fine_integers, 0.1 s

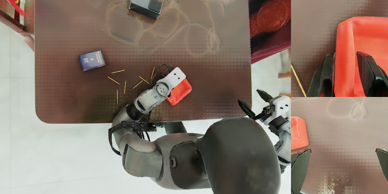R 174 -272 178, 73 34 -59, 41 -91 -1, 82. L 246 -22 27, 44 -54 -72, -73 -68 6, 28. Camera 133 227 728, 5 -20 -98, 2 -98 20
17380,-27194,17750,-25794,-5536,-13077,8180,24621,-2197,2725,24191,-10215,9424,2760

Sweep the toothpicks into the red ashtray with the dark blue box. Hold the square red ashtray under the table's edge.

17539,-26955,17584,-25858,-5528,-12979,8180,24622,-2472,3112,24113,-10330,9503,2775
